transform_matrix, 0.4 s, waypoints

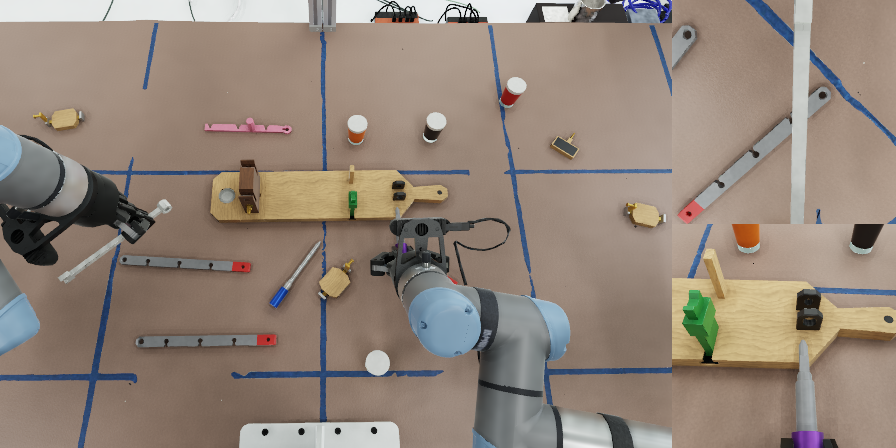R 406 -150 37, 54 -1 -84, 2 -100 2, 22. L 440 293 135, 14 -16 -98, 74 68 -1, 8. Camera 173 -11 813, 35 -2 -94, -2 -100 2
right matrix: 0.843 0.016 0.538 0.406 0.025 -1.000 -0.008 -0.150 0.538 0.020 -0.843 0.037; gripper: 0.022
left matrix: -0.661 0.736 0.144 0.440 0.718 0.677 -0.164 0.293 -0.218 -0.005 -0.976 0.135; gripper: 0.008

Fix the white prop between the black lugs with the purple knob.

right matrix: 0.836 -0.001 0.549 0.412 0.009 -1.000 -0.015 -0.155 0.549 0.018 -0.836 0.035; gripper: 0.000
left matrix: -0.477 0.873 0.102 0.475 0.849 0.487 -0.204 0.137 -0.228 -0.010 -0.974 0.135; gripper: 0.000
